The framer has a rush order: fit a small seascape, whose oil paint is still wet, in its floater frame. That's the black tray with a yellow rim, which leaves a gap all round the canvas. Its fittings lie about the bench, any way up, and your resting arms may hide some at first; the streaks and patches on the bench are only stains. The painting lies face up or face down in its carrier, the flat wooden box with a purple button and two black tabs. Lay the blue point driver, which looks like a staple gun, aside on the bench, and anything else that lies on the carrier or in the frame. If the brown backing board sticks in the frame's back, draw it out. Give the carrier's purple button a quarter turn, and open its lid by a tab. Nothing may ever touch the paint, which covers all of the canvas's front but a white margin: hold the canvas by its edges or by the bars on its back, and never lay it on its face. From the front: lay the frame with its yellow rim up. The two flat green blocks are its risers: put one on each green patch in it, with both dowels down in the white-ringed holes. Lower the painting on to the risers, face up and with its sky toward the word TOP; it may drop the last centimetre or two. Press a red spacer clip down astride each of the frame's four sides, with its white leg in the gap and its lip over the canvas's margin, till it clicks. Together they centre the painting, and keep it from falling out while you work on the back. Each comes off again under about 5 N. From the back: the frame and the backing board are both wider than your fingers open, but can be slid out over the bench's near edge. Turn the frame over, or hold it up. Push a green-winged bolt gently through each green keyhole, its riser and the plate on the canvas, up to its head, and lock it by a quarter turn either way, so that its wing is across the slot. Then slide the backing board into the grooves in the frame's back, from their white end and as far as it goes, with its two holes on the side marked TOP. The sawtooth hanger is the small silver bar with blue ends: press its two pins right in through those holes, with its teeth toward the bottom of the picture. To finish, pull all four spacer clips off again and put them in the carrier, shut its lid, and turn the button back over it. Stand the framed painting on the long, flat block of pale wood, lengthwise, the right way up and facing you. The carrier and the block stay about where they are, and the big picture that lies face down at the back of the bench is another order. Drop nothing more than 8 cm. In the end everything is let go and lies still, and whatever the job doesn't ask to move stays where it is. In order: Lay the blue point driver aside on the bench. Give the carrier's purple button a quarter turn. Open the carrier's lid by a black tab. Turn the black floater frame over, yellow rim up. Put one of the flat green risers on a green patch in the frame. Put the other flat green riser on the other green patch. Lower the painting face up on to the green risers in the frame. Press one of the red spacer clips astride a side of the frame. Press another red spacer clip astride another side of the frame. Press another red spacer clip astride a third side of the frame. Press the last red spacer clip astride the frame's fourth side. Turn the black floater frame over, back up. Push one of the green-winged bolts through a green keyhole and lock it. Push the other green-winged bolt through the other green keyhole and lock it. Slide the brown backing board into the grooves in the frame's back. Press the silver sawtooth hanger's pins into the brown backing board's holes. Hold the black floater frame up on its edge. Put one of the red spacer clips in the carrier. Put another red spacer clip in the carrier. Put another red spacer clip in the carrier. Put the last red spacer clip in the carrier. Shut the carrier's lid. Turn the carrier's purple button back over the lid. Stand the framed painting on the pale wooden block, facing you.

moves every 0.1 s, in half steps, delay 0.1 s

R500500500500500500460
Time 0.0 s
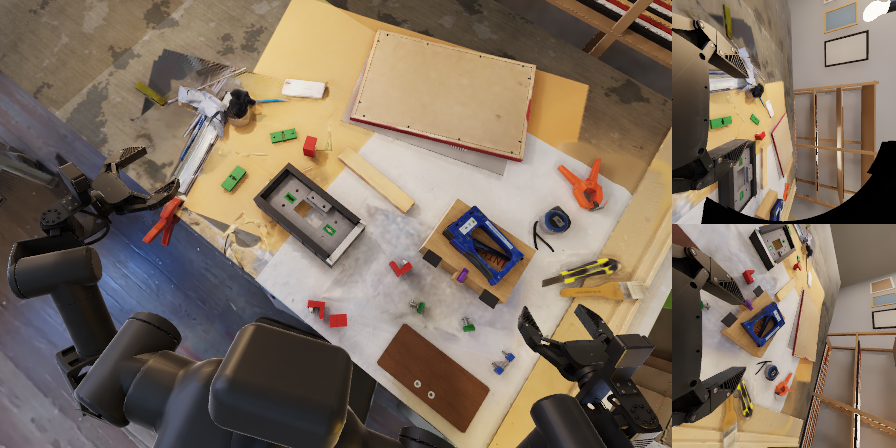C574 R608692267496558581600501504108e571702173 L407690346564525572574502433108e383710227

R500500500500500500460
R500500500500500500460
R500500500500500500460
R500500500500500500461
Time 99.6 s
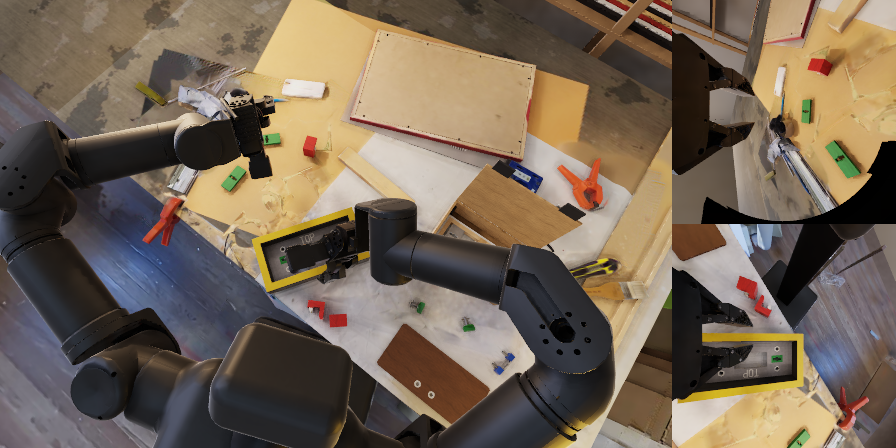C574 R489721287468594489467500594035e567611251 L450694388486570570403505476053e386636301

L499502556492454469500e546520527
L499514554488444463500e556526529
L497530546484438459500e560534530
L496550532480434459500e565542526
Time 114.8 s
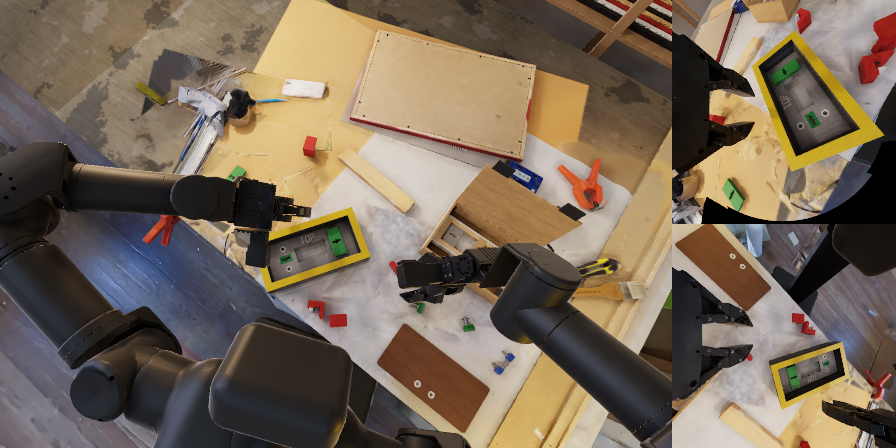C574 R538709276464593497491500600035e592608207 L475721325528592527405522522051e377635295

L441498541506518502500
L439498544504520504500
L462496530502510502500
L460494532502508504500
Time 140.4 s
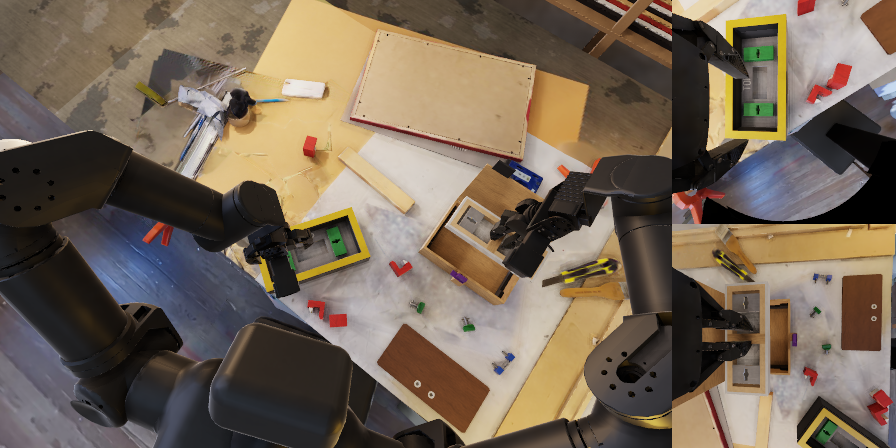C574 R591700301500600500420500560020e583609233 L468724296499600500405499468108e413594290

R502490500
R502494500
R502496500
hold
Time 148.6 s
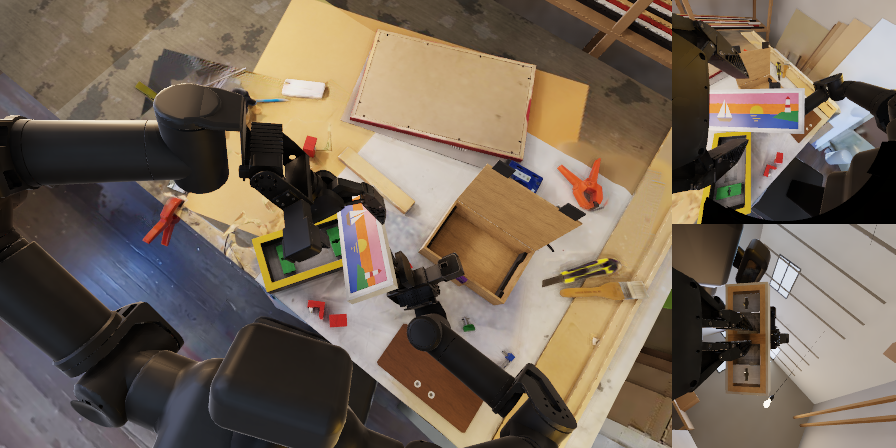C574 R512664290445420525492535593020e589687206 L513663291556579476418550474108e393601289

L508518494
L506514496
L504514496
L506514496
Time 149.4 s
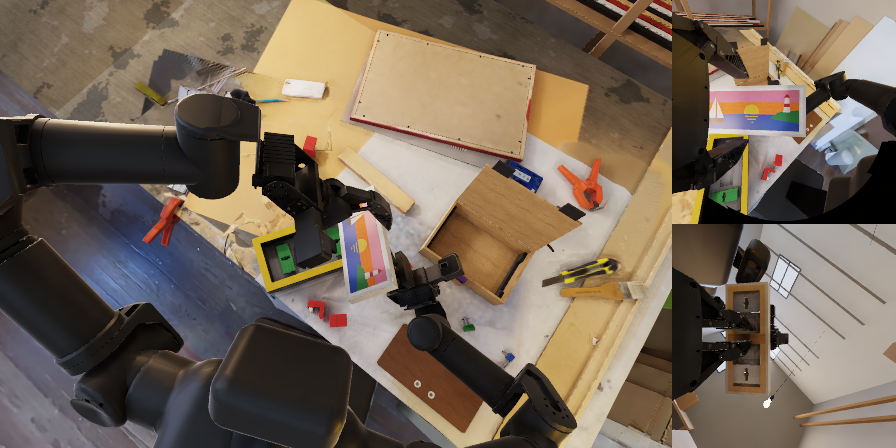C574 R512664290445420525492535593020e589687206 L516667289556580476417550474103e396600290

L500502500500500500460
L500500500500500500460
L500500500500500500460
L500500500500500500460
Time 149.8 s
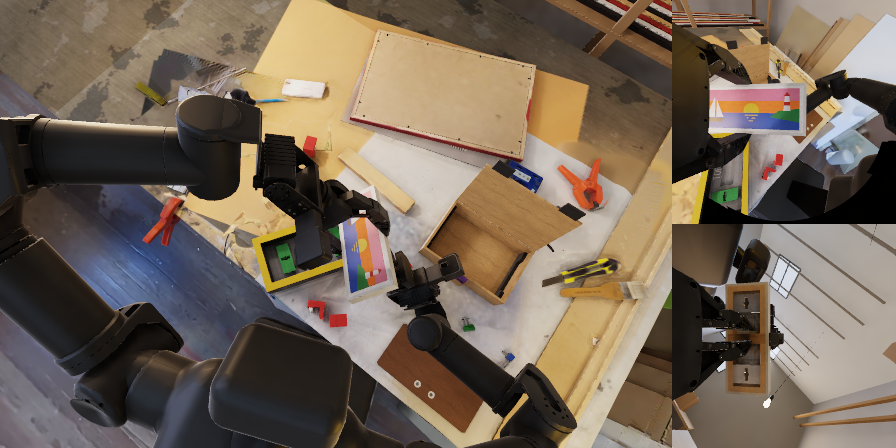C574 R512664290446420525492535593020e589687206 L515667289555580476417550474088e397600290

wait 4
R500500500500500500517
R500500500500500500517
R500500502498500500515
R502502502498500500506
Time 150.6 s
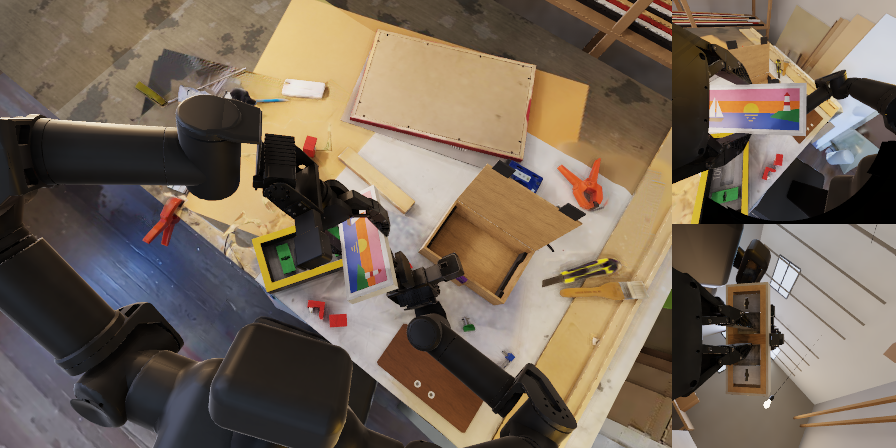C574 R512664290445420525491535593032e589687206 L515667289555580476417550475088e397600290

hold
R504502502
R504502502
R504502502
R506508500
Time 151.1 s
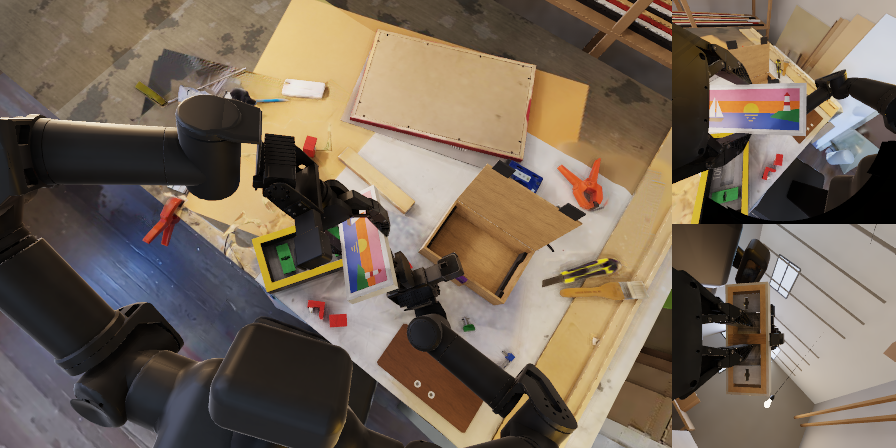C574 R512664290445420525491535593035e590687206 L515667289555580476417550475088e397600290

R510512497
R510516497
R508516496
R506512498
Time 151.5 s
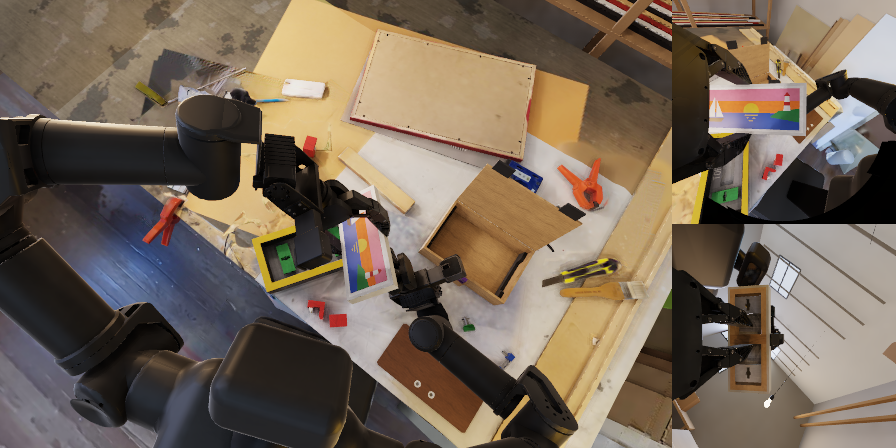C574 R513666289445420525491535593035e590687205 L515667289555580476417550475088e397600290

R506510498
R506512498
R506512498
R504510498
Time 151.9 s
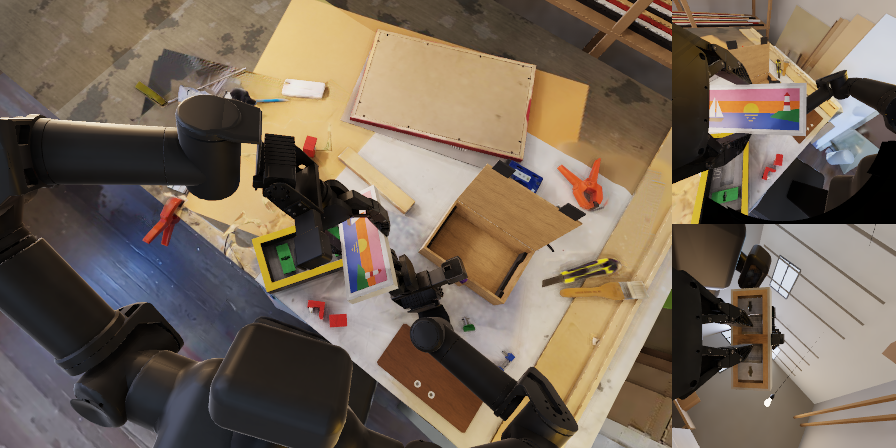C574 R515667289445420525491535593035e590687204 L515667289555580476417550475088e397600290

R504510498
R504510498
R504510498
R504508498
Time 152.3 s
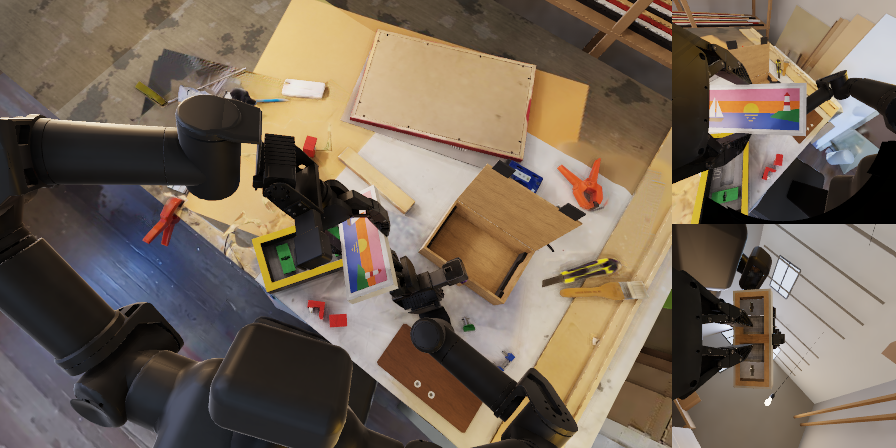C574 R515669288445420525491535593035e590687204 L515667289555580476417550475088e397600290

R504508500
R504508500
R504508498
R504508498
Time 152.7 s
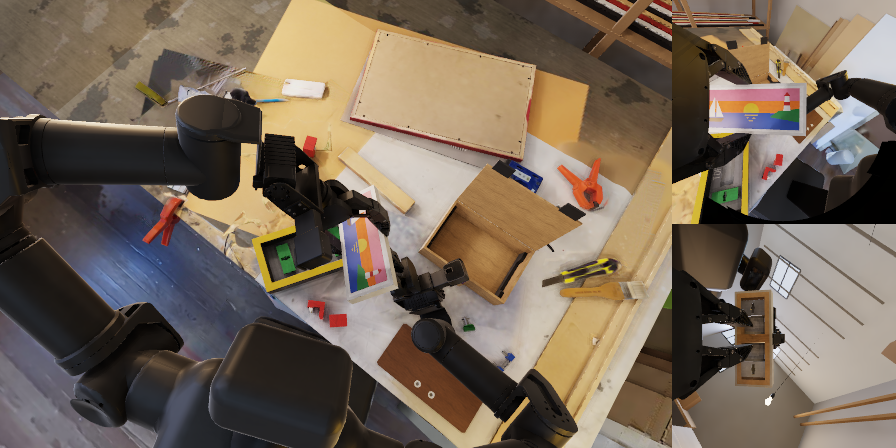C574 R516670288445420525491535593035e590687204 L515667289555580476417550475088e397600290

R506510498
R504510498
R504508498
R502506500
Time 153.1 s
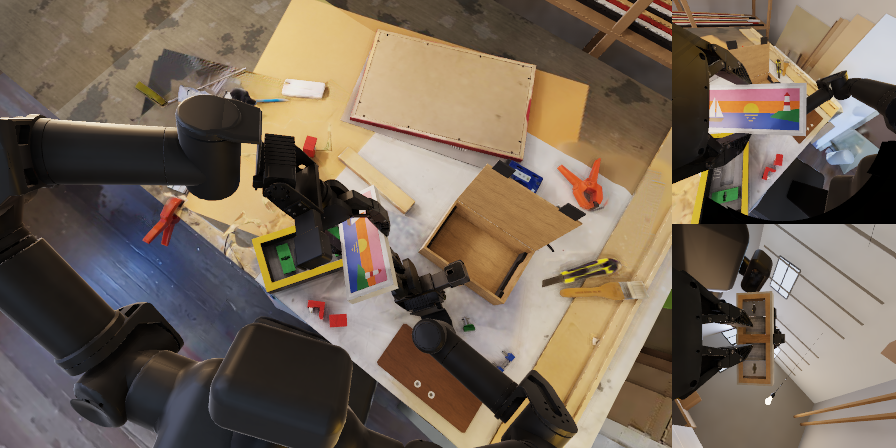C574 R517671287445420525491535593035e590687203 L515667289555580476417550475088e397600290

R502504500
hold
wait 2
R512500499500502496500e507490490
R541490492499502486500e526460469
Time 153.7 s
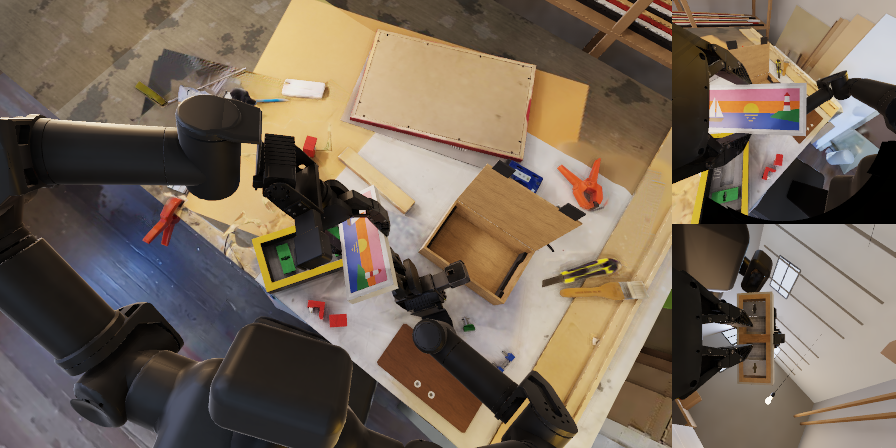C574 R518672287445421526492536593035e591684201 L515667289555580476417550475088e397600290

R569476484498502474500e545424445
R579466479496502466500e548402431
R568466476496502468500e536404436
R541474482497502476500e521434457
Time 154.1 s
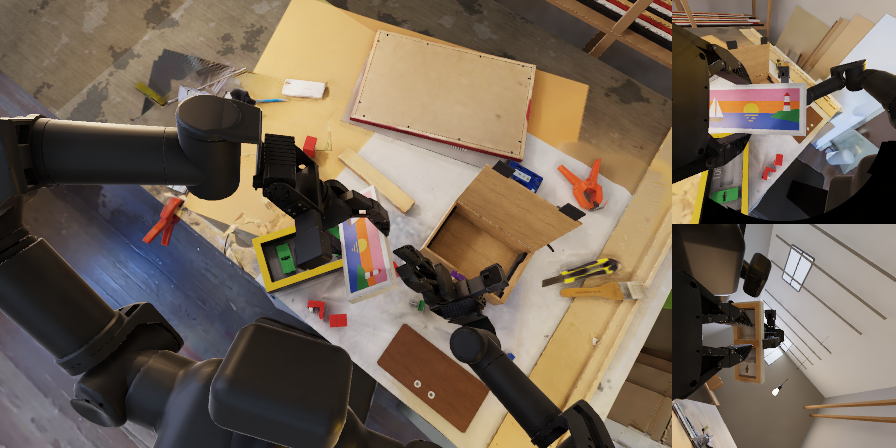C574 R532667283430435529500540592035e598672192 L515667289555580476417550475088e397600290

R515486491499500490500e507472482
R502494498
hold
hold
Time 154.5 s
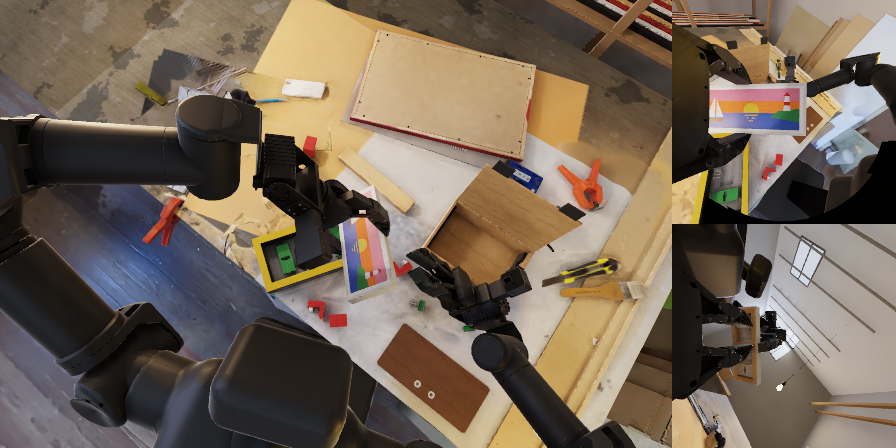C574 R534665282427438529502541591035e600666188 L515667289555580476417550475088e397600290

hold
R508510498502500496500e500500498
R531538492501500484500e499498488
R557570485498502472500e499494476
R579584481494504466500e500488472
R579580479492502469500e499488476
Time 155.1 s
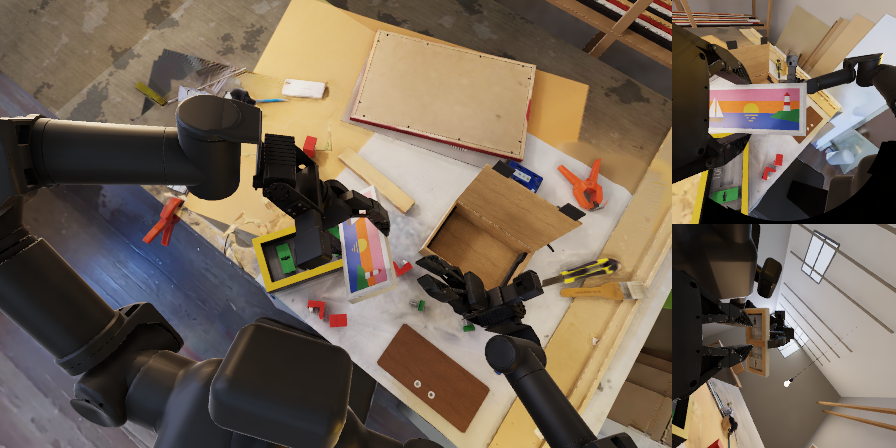C574 R542675280419449529507540591035e599665185 L515667289555580476417550475088e397600290

R557554485493502480500e499492484
R524524495496502492500e500496492
R506506498
hold
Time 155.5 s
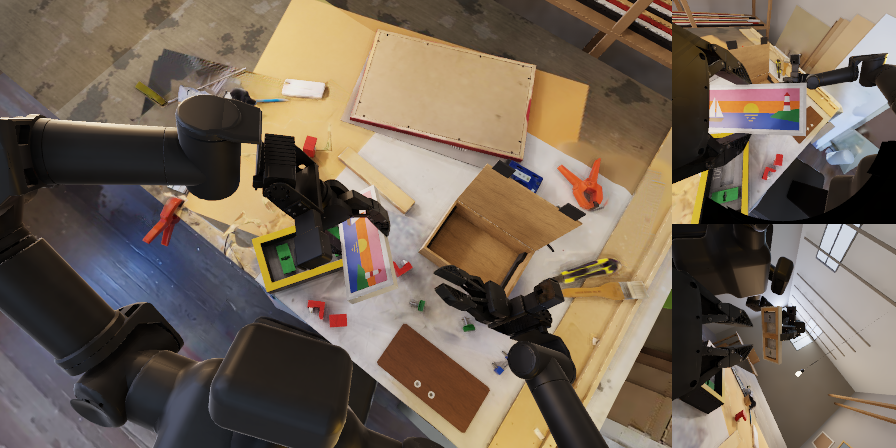C574 R551684277414460531513542590035e599664183 L515667289555580476417550475088e397600290

hold
hold
L504500500498498500490e500500500
L510498503494492498490e504500502
L520498507490486495490e506500502
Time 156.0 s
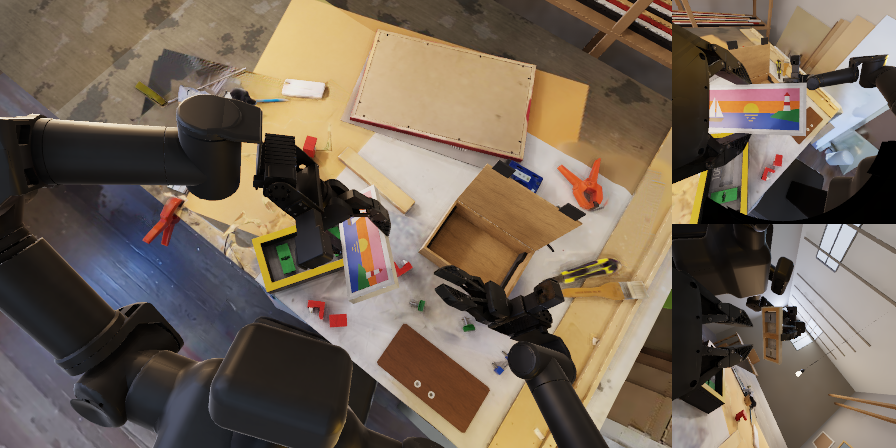C574 R551684277414460531513542590035e599664183 L517667290557579476419550471088e397600291

L527500512486482495490e512500505
L533502518480476495490e516500507
L538506528478468493490e517502509
L538512538476462495490e519502509
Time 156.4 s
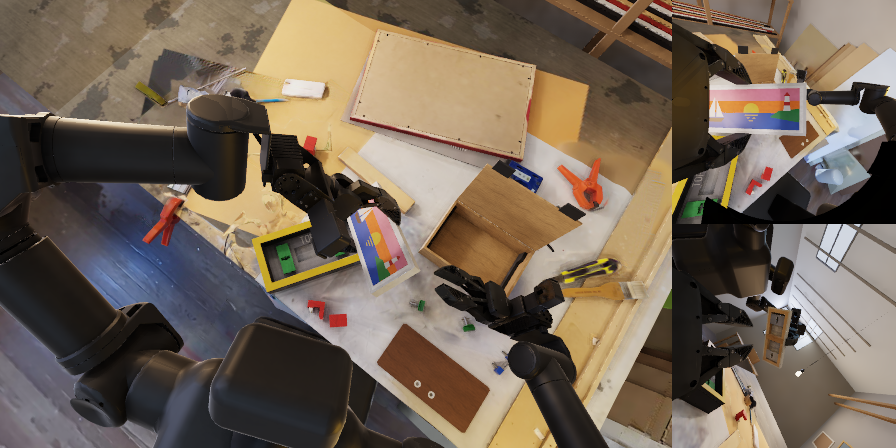C574 R551684277414460531513542590035e599664183 L524666294566572478429549450088e400600292

L533522544474458498490e523504511
L529532554476454501490e525504512
L521544555476450505490e527504512
L506558558475448509490e527506512
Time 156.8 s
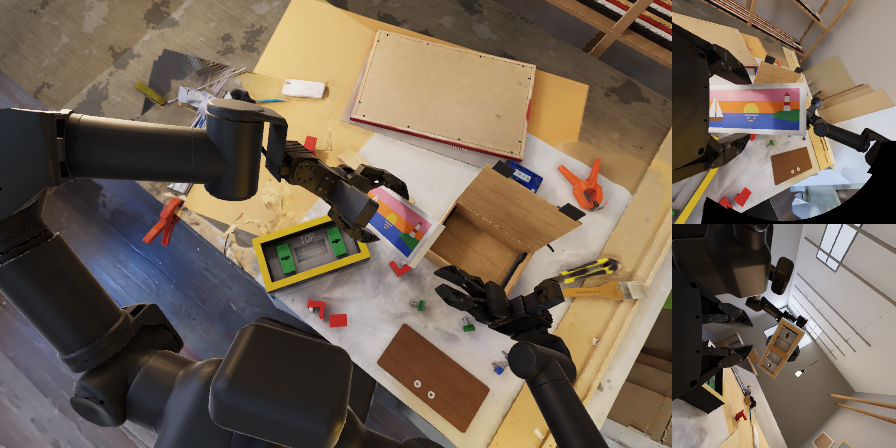C574 R551684277414460531513542590035e599664183 L530672305572569489453537420088e405601294

L495570556477448513490e529506514
L479580551479448517490e529508512
L464588540479452523490e531508512
L448594529480454527490e531508512
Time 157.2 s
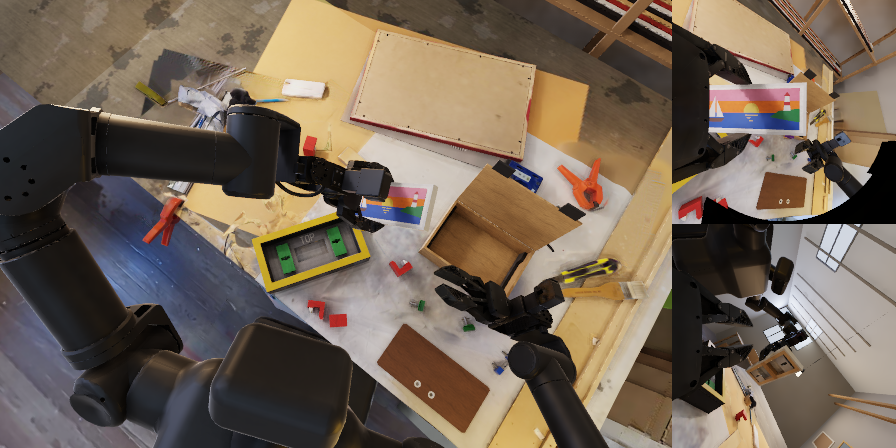C574 R551684277414460531513542590035e599664183 L527685315566575503481521404088e410602296

L437596516482456531490e531510512
L428592498482460533490e531510512
L423584485484466535490e529510510
L419576473486472537490e529510510
